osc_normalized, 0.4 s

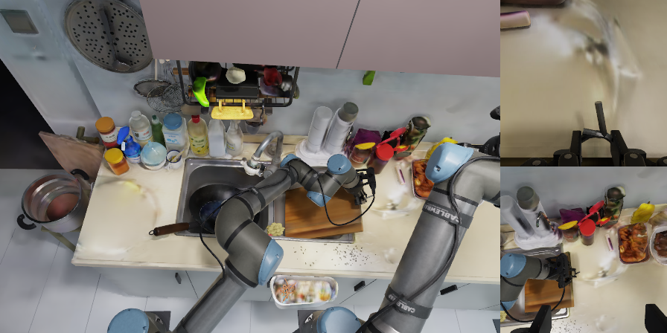R 338 -568 627, 49 -8 -87, -17 -98 0, 82. L 510 -529 53, -3 -58 -82, -100 7 -2, 29. Camera -117 6 1314, 52 -4 -85, -1 -100 4

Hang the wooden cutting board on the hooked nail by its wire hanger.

[0.000, 0.000, 0.000, 0.000, 0.000, 0.000, -0.88, -0.003, -0.013, 0.022, -0.005, 0.003, -0.001, 1.00]
